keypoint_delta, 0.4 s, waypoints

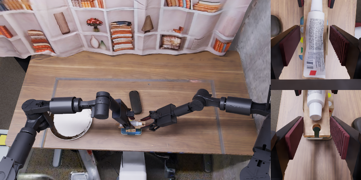R 58 1220 433, -65 76 1, 3 1 100, 39. L -4 1205 434, 34 94 1, 2 1 -100, 45. Camera 1340, 1 88 47, 100 -1 0

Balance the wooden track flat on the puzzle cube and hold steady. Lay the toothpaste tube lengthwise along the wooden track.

R500500500500500481501500519 L466457498501499494501499503
